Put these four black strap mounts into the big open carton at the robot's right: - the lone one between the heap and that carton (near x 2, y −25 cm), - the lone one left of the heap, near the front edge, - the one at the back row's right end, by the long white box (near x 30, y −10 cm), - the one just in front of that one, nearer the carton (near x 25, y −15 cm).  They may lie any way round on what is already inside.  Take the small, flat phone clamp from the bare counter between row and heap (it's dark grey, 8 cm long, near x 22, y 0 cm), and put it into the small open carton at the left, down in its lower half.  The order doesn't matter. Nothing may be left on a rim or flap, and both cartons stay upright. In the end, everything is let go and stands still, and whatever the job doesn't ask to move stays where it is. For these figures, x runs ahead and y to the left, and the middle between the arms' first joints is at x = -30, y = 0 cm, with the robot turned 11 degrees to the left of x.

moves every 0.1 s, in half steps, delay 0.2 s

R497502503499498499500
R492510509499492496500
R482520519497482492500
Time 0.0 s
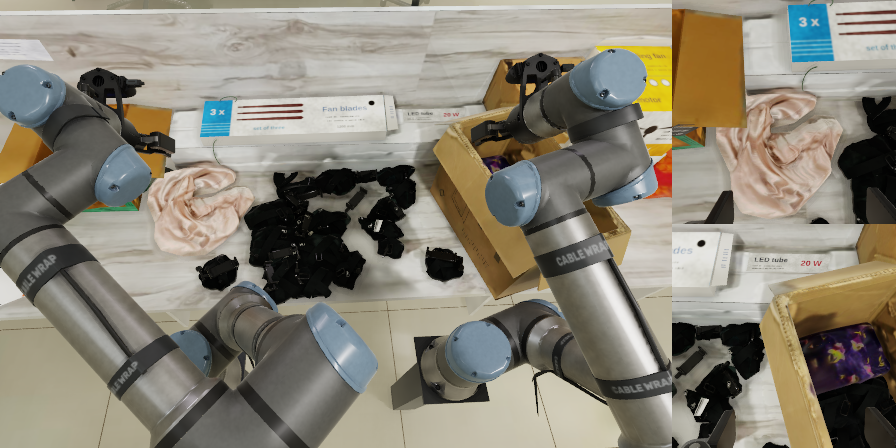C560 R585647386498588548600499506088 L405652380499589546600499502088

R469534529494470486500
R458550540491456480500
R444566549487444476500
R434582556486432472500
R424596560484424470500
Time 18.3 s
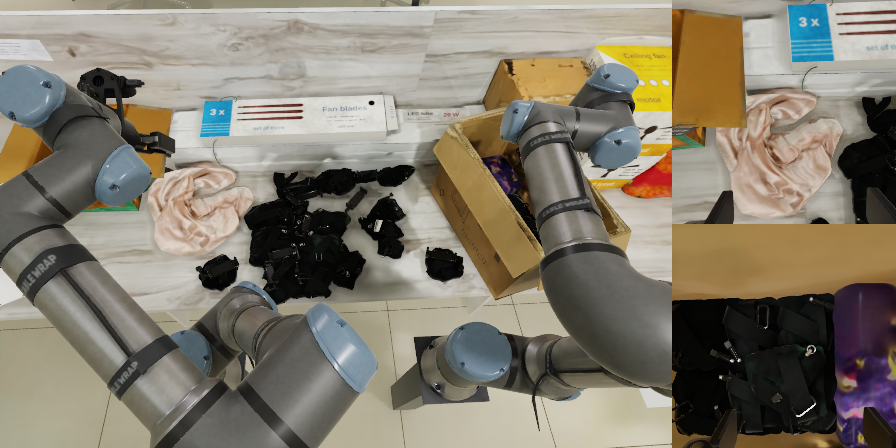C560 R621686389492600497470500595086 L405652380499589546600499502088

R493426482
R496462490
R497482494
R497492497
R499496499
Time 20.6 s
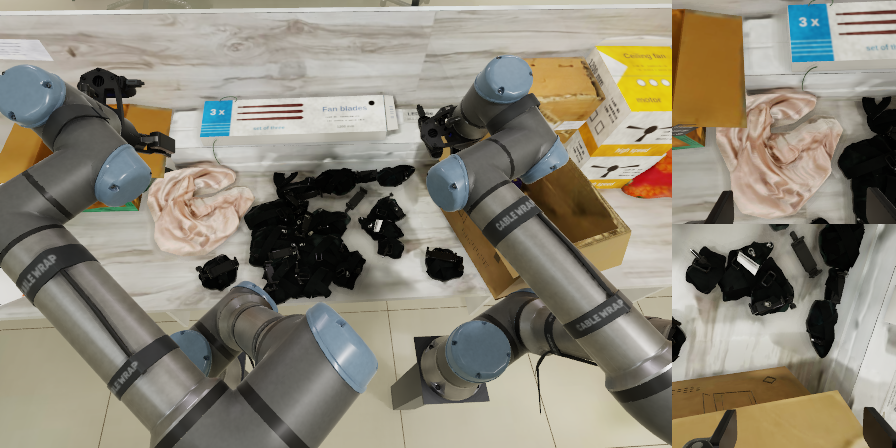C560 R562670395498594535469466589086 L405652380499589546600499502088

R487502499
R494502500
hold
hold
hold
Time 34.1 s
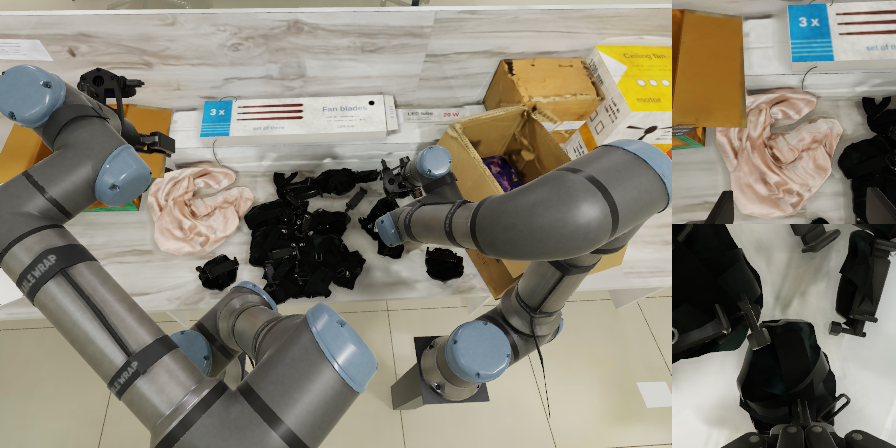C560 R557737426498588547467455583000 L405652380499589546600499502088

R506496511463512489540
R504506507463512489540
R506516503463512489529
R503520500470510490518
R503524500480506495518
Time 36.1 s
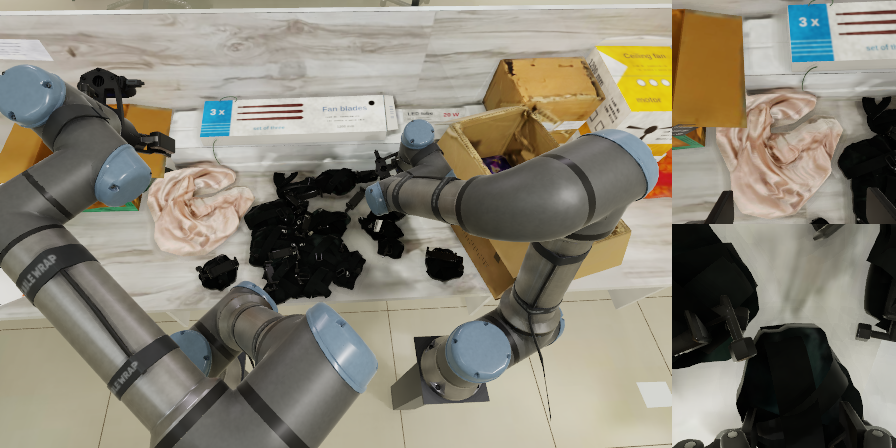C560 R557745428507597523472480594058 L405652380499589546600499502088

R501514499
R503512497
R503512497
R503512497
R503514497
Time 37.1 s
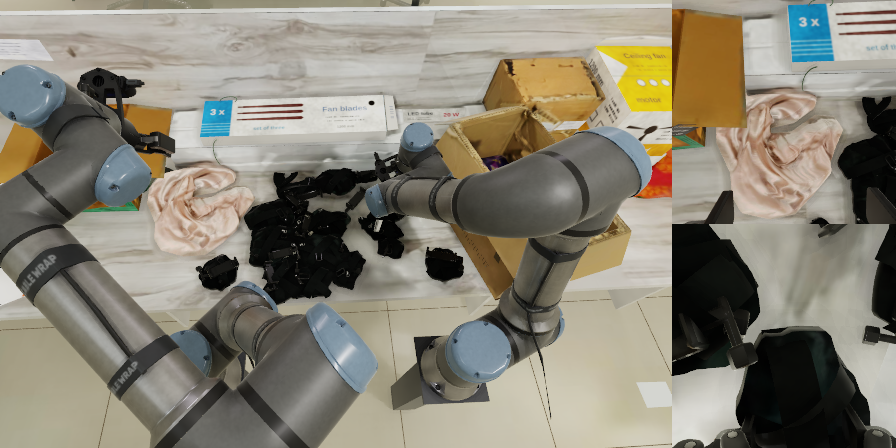C560 R558747428507597523472480594058 L405652380499589546600499502088

R503506497
R501504499
hold
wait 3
R500500500500500500460
R500500500500500500460
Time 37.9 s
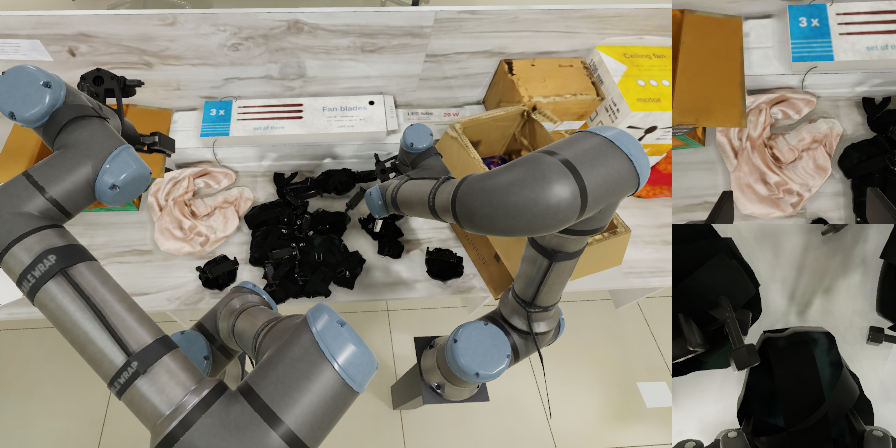C560 R558748428508597523472480594058 L405652380499589546600499502088

R500500500500500500460
R500498500
R501498499500500500460
R500498497500500500461
R500500497500500500462
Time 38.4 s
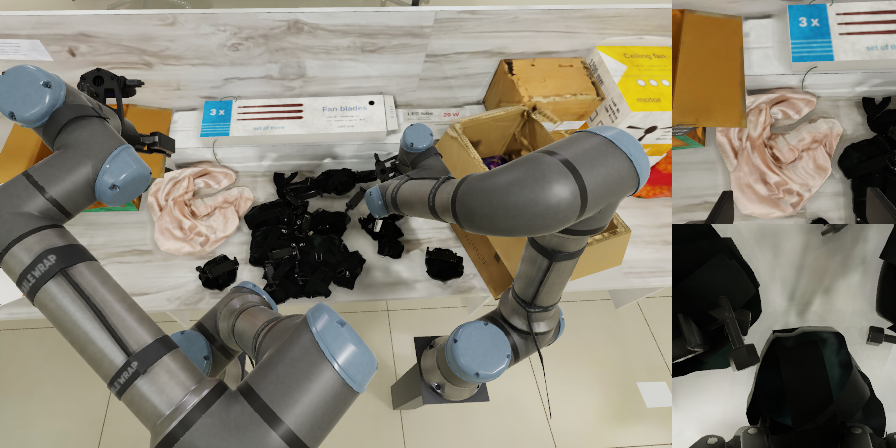C560 R558748428508597523472480594039 L405652380499589546600499502088

R500500497500500500462
R500500497500500500463
R497492500500500500464
R490470502500500500464
R480434500499500501490
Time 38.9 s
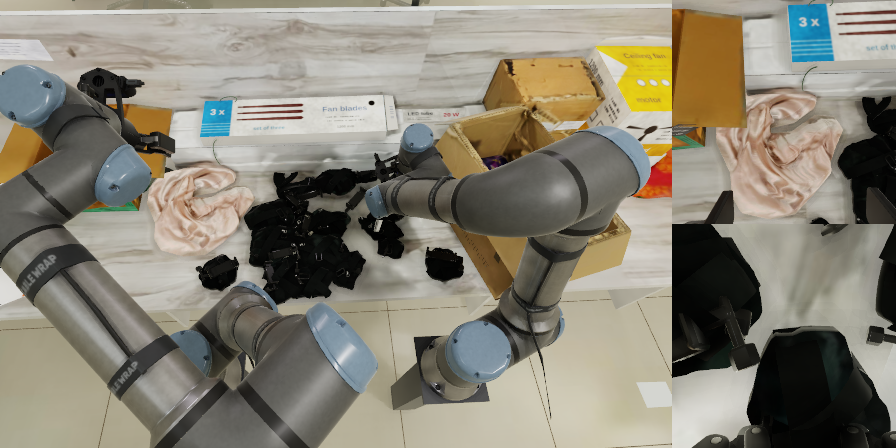C560 R558748428507597523472480594036 L405652380499589546600499502088

R467392499497500503466
R459344493497500506471
R452304481497500509473
R453270462496502510473
R460246441496502510473
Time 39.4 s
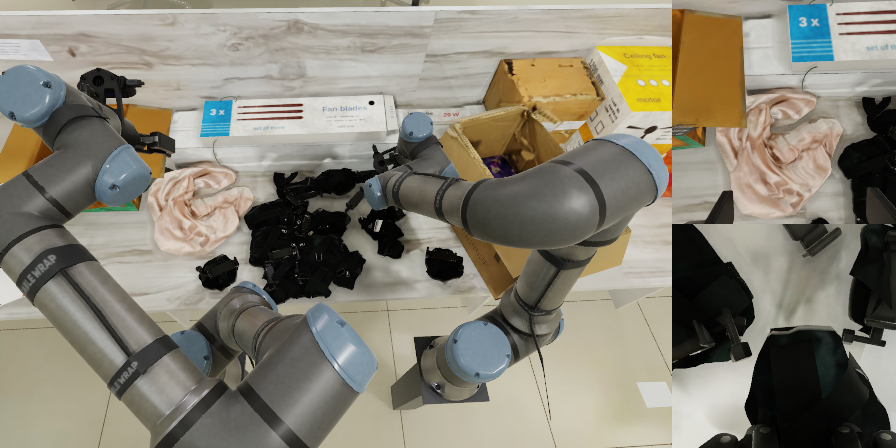C560 R554734427506597521472481594028 L405652380499589546600499502088

R471298447496502507490
R481290428496500507490
R492288411496500507490
R500276391494500509490
R511278377494500509490
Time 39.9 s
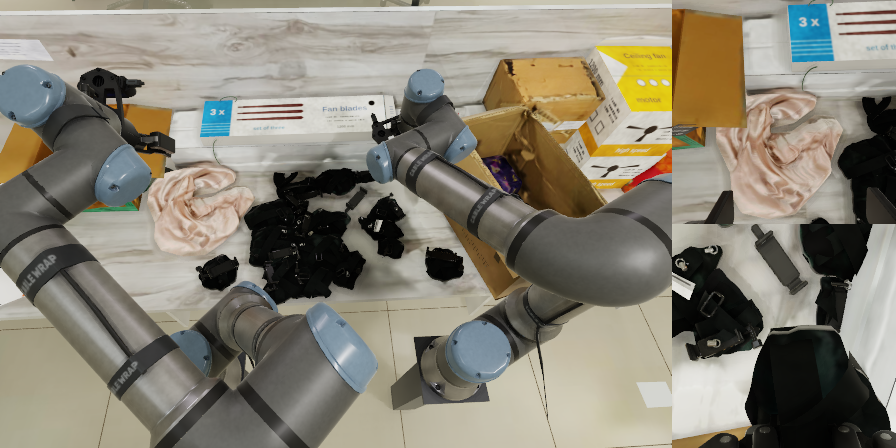C560 R549701419502598519473482595028 L405652380499589546600499502088

R519296375494502509490
R523330385496502507490
R520374408
R515418436
R510452462
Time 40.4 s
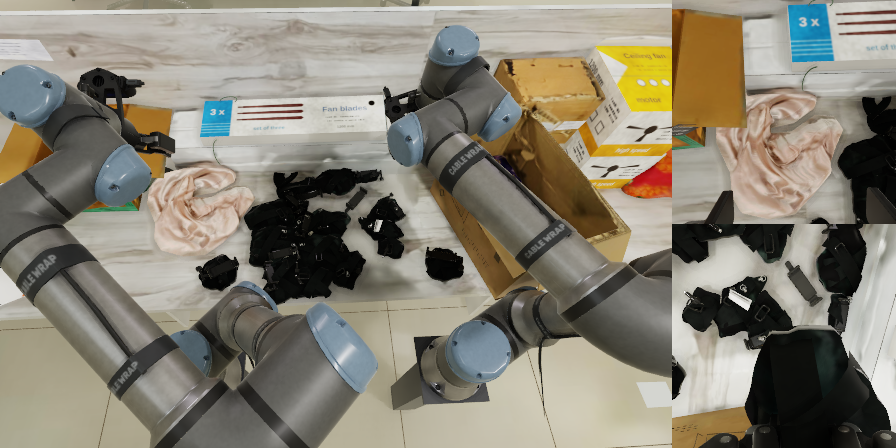C560 R551671402498599516475484595028 L405652380499589546600499502088

R505474480
R501486490
R500492497
hold
hold
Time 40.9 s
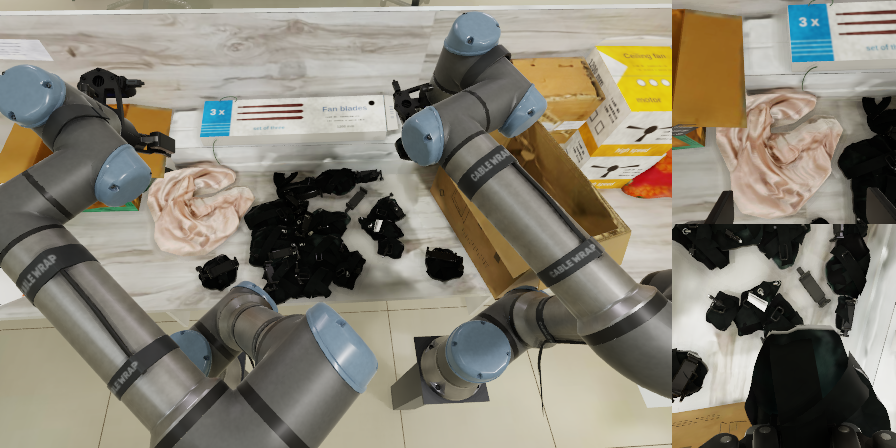C560 R552665397498599516475484596027 L405652380499589546600499502088

R497504503
R497504503
R499504504
R499504504
R499504504
R499504504
R499504504
R500504503
R500504503
R500504500
R500504500
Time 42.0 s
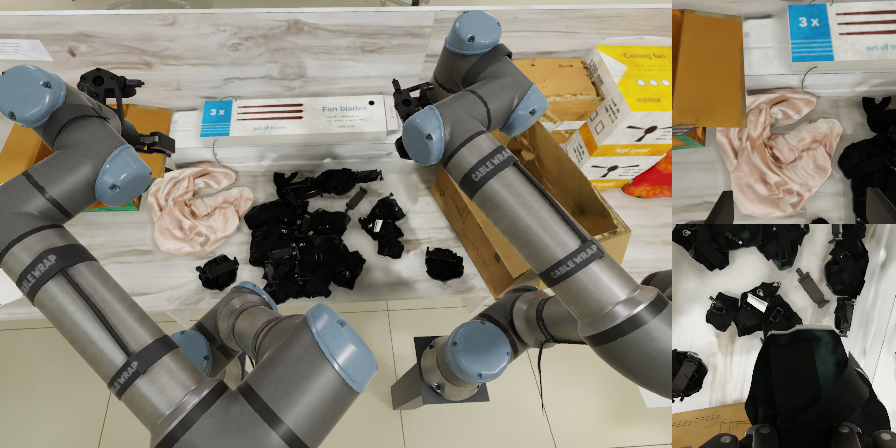C560 R552665397497599516475484595027 L405652380499589546600499502088

R513504504
R548502516497500500490
R601502532494500500490
R660498542492500503490
R717496547492500506490
R761496540492500509490
R712498526493500507490
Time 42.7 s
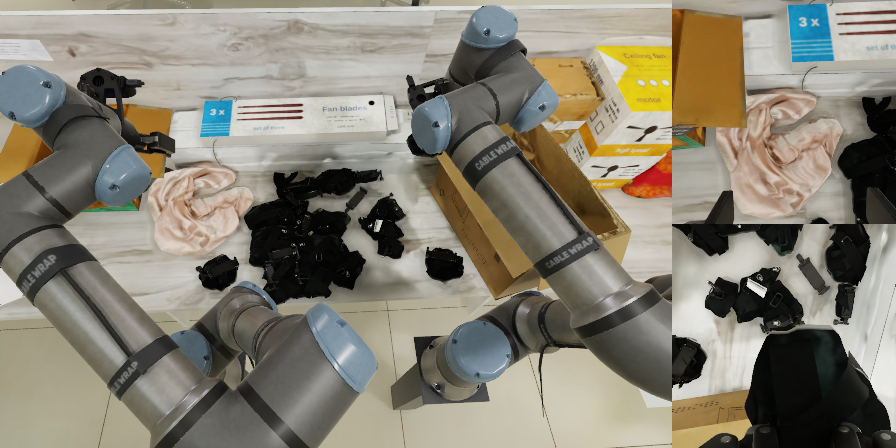C560 R565665402497599514475486596027 L405652380499589546600499502088

R724498512496500507490
R719498499497500509490
R711498488500500508490
R675500484500500508490
R621500485
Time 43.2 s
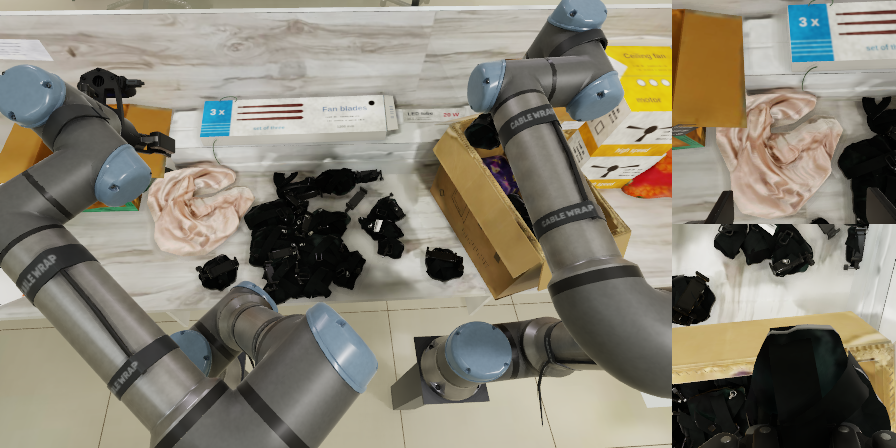C560 R600665405493599511476487596027 L405652380499589546600499502088

R573500488
R538500493
R518500496
R508500497
hold
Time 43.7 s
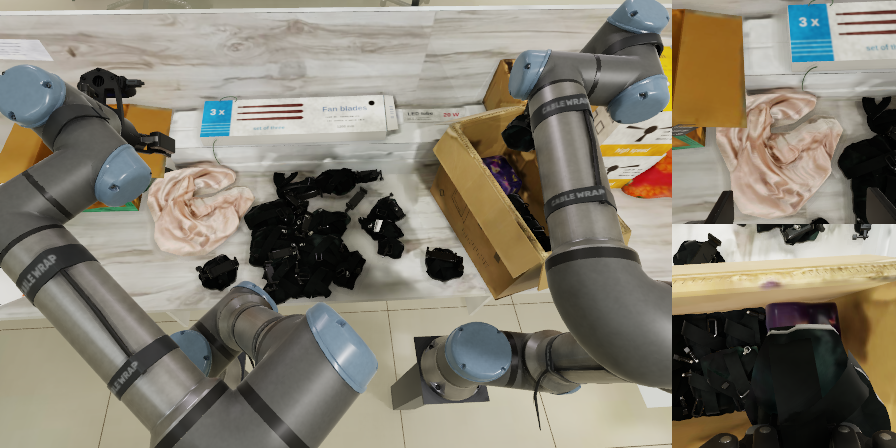C560 R615664403490599511476486596027 L405652380499589546600499502088

R496500501
R493500501
R492500503
R490500502
R490500502
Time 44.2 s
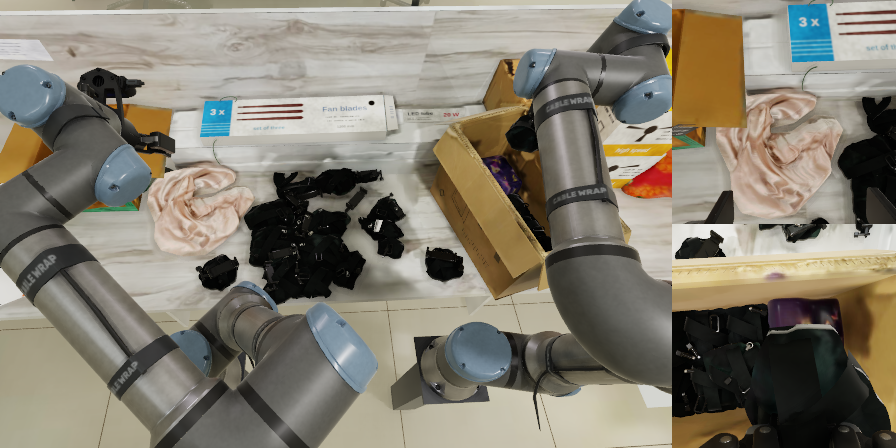C560 R616664403490599511476487596027 L405652380499589546600499502088

R490500502
R492500500
R493500501
R494500500
R496500499
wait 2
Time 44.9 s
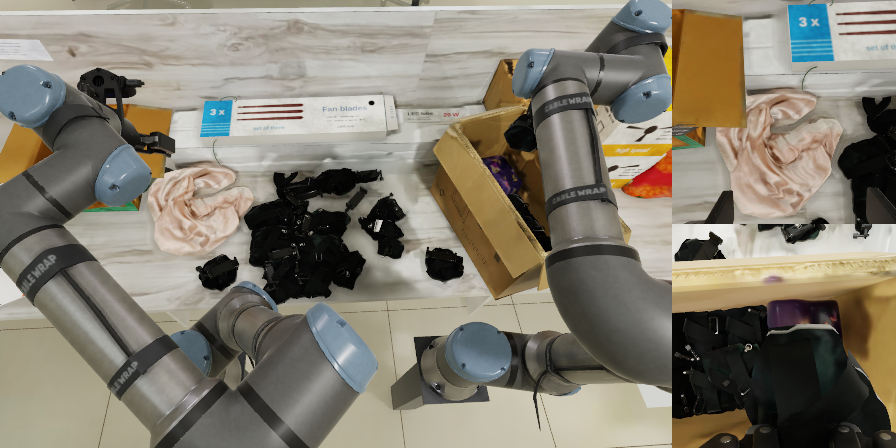C560 R615664403490599511476487596027 L405652380499589546600499502088

hold
R499514507
R502552524
R502606544
R503666559
R502716564
R499746555
R499696538
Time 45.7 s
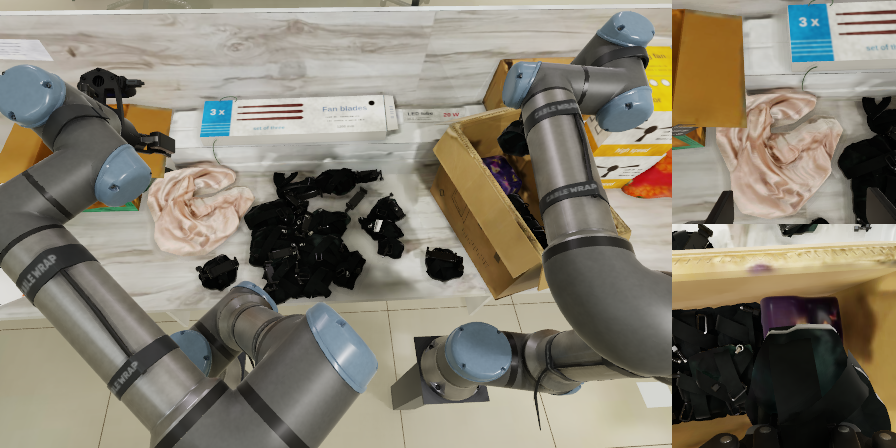C560 R615678408490599511476486596027 L405652380499589546600499502088

R497692523
R496670510
R496640504
R497600500
R499562499
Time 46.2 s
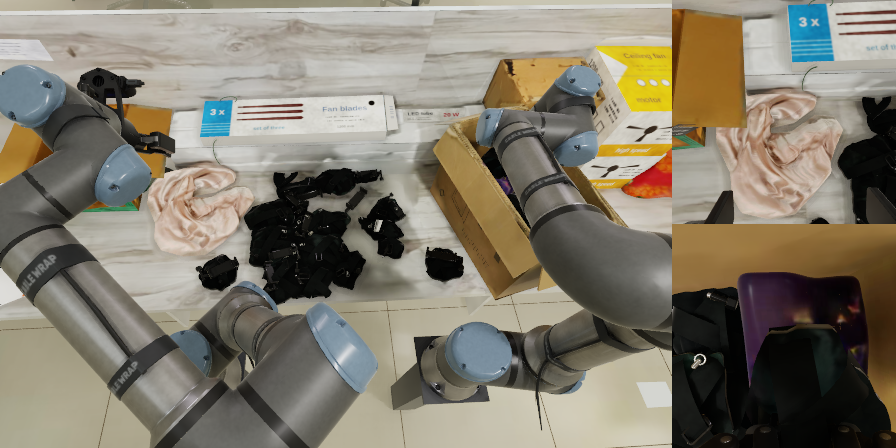C560 R615708413490599511476486596027 L405652380499589546600499502088

R500534500
R500518500
R501510501
R501506501
hold
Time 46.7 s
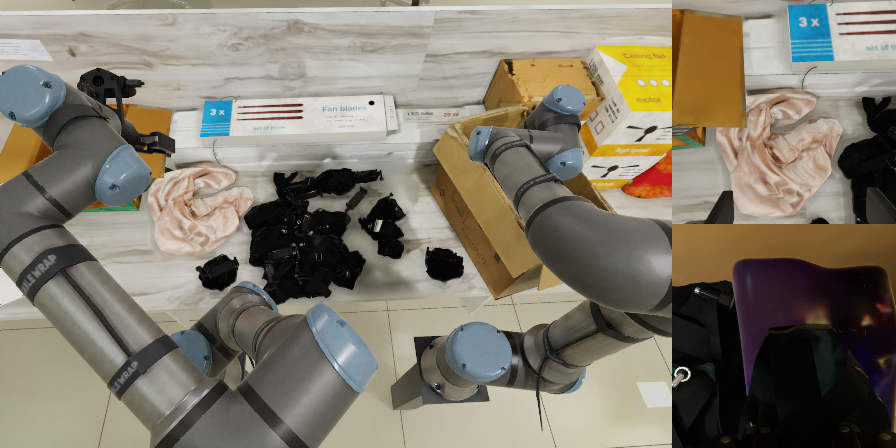C560 R614715413490599511476486596027 L405652380499589546600499502088

hold
hold
R500502500500500500526
R500500500500500500526
R500498500500500500526
R500498500500500500526
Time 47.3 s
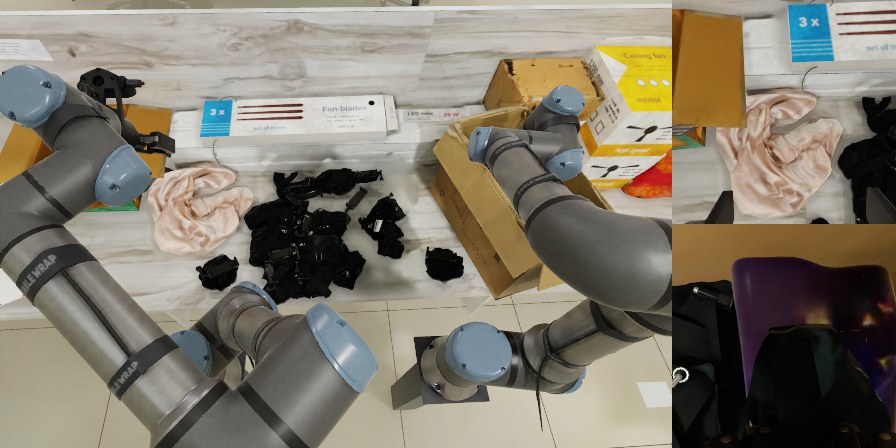C560 R614716413490599511476487596027 L405652380499589546600499502088

R500498500500500500519
hold
hold
hold
R501478501
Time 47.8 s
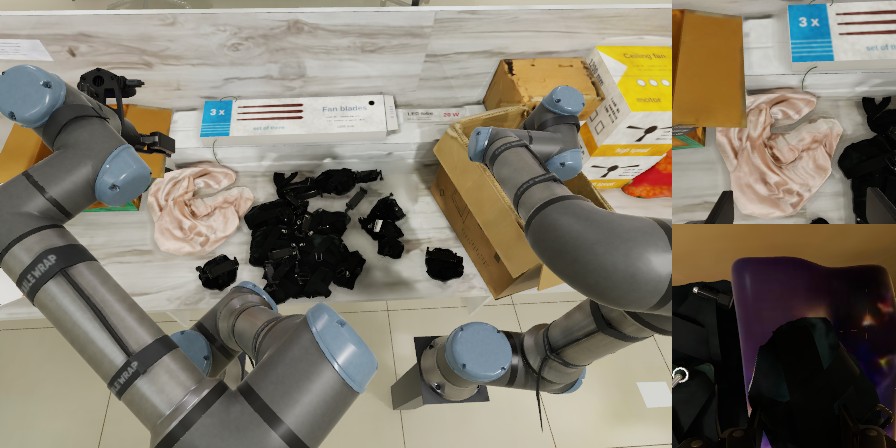C560 R614716413490599511476487596053 L405652380499589546600499502088

R503426500
R504354493
R505284474
R505238452
R504286453
R501294439
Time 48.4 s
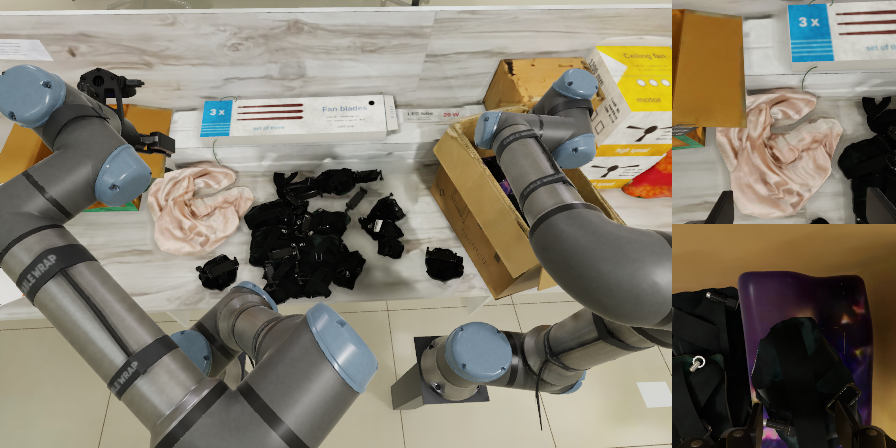C560 R615697412490599511476487596053 L405652380499589546600499502088

R499338443
R498384456
R498426470
R498460484
R500480492
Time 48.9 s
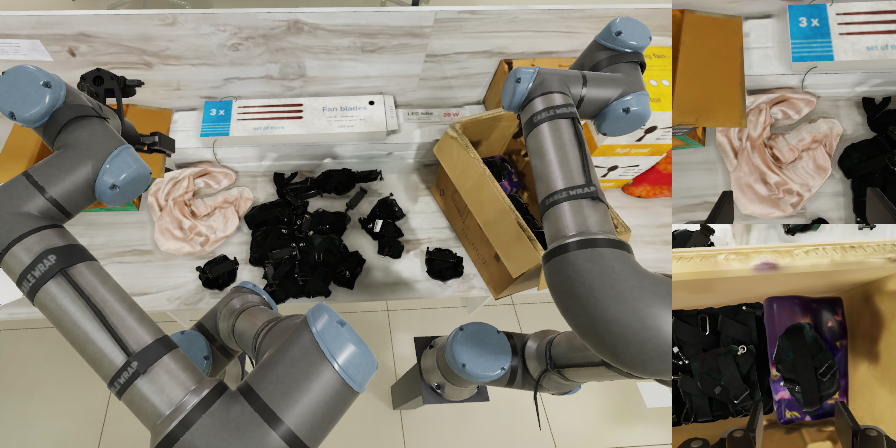C560 R615672404490599511476487596053 L405652380499589546600499502088

R500492497
hold
hold
R500504503
R500506503
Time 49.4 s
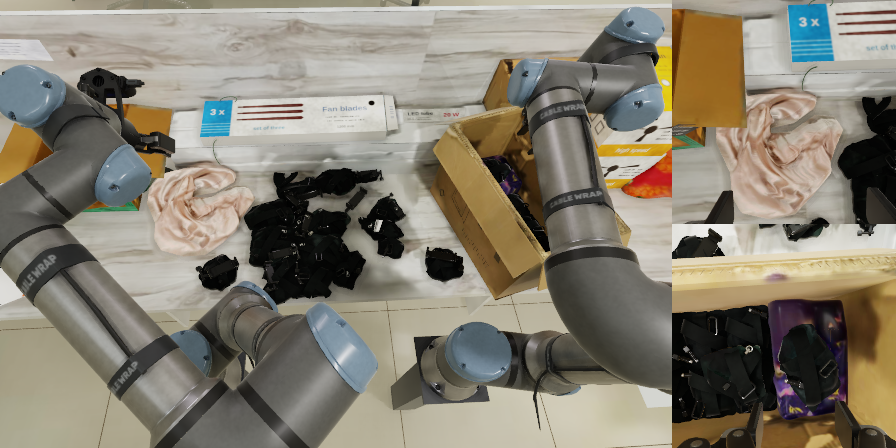C560 R615668403490599511476487596053 L405652380499589546600499502088

R500504503
R500506503
R500506503
R499506501
R500506500
R500506500
R486504494
R450504471499502499500
R400506436496504496500
R356512395494506494500
R327524356493508493500
R323540326494510492500
R340556312494510492500
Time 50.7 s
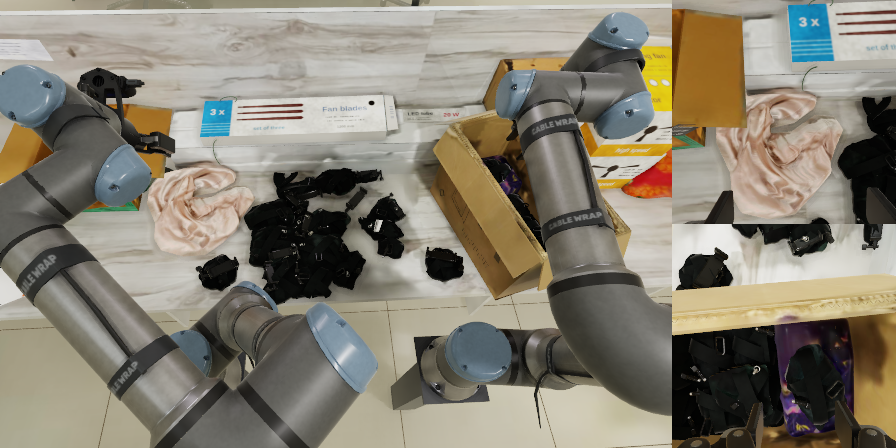C560 R605668397491599510477488597053 L405652380499589546600499502088

R369570316497510492500
R404574341499508493500
R437564379499506493500
R464548423500504494500
R481532456
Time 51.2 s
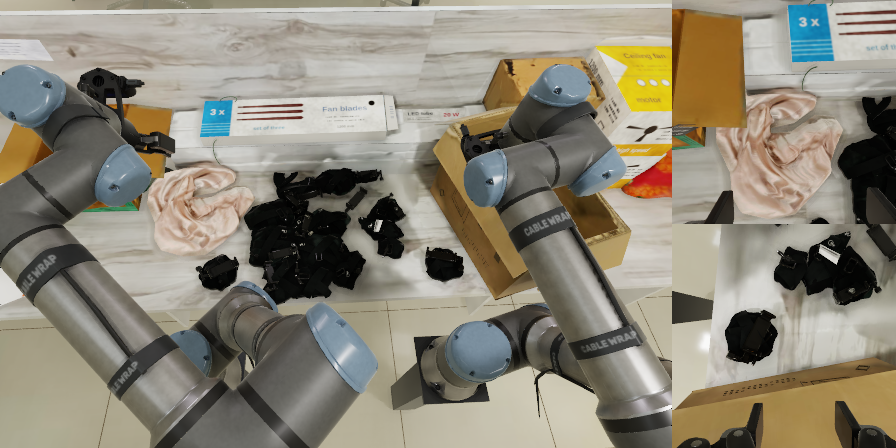C560 R581676368496600509482491598053 L405652380499589546600499502088

R491518477
R496512490
R499508496
R499506499
R500506500
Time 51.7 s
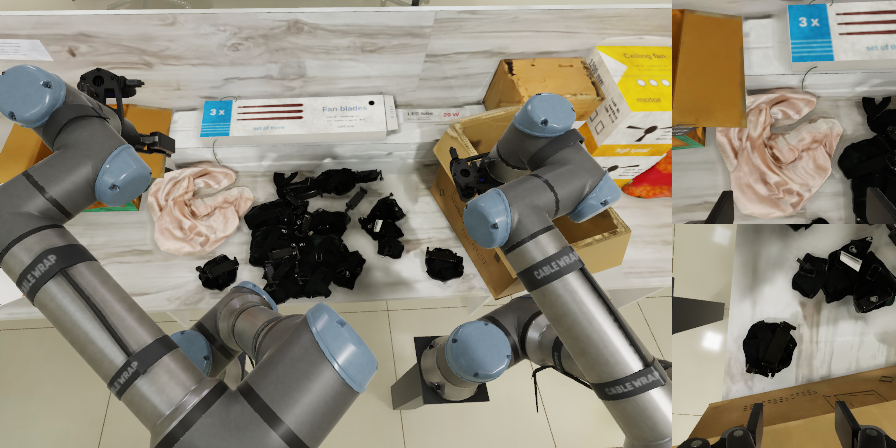C560 R578680363498600509483491598053 L405652380499589546600499502088

R500504500
R500504500
R500504500
R500504500
R500504500
R500504500
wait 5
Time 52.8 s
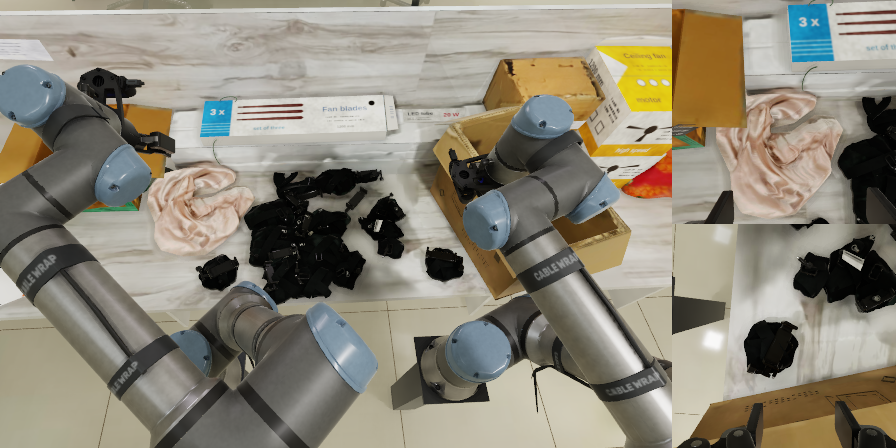C560 R578680363498600509483491598053 L405652380499589546600499502088

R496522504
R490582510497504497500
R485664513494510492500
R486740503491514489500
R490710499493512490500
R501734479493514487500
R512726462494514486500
